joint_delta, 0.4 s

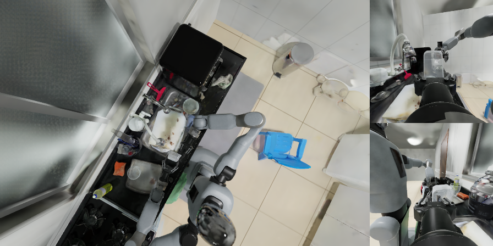R joints -70 -14 6 122 75 24 -55, 268 -126 336, 2 98 -21, 100 -2 0, 28. L joints 157 40 -77 -121 -61 -34 1, 307 -111 289, 11 -99 0, -99 -11 -5, 83. Camera 310 -274 1572, 4 -7 -100, -87 -50 0

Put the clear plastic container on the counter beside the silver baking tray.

R510478479490520525480508 L476492506494471529531493
